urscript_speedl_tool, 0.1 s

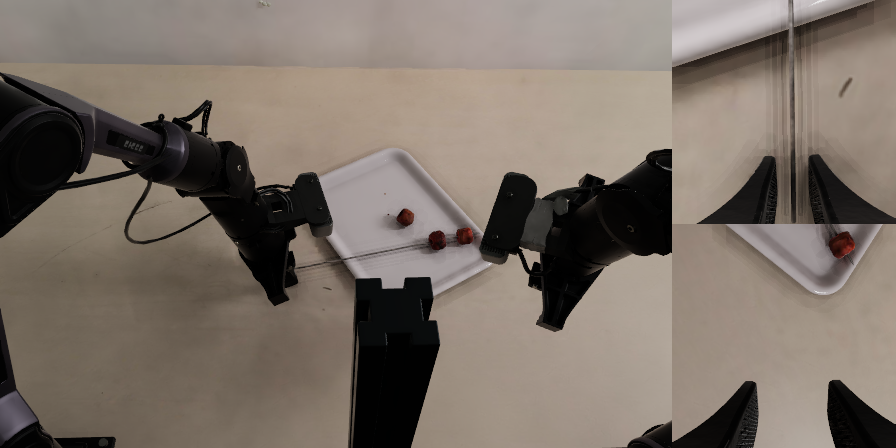R 233 556 385, -2 93 37, 38 -33 86, 36. L -66 673 456, 29 95 7, 26 -1 -97, 17. Camera 687, 0 78 62, 100 0 0

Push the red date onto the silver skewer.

speedl(in_tool([0.000, 0.000, 0.000, 0.00, 0.00, 0.00]), a=5) # right
rq_move(162) # right
speedl(in_tool([0.009, 0.009, -0.105, -0.02, -0.01, -0.02]), a=5) # left
rq_move(209) # left
